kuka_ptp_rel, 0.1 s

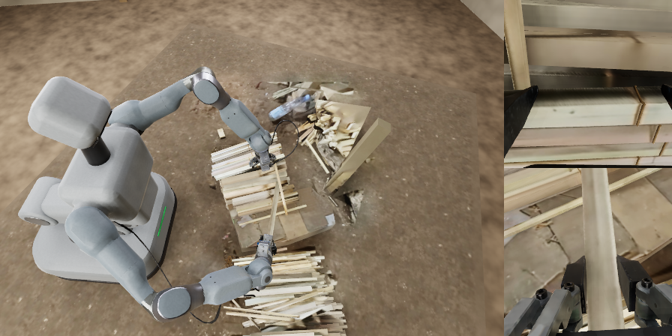R joints 1 56 -61 57 39 -1 -45, 592 -70 215, 16 66 -73, 99 -14 8, 26. L joints -51 -73 141 -78 -83 23 29, 548 320 279, 7 17 -98, -94 -30 -12, 101. Camera 527 -469 1508, -3 53 -85, 100 5 0

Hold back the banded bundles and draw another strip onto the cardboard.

R: PTP_REL {A1 -2.09, A2 -2.06, A3 1.11, A4 4.70, A5 2.30, A6 -4.81, A7 6.56}
R: GRIP(0.0)
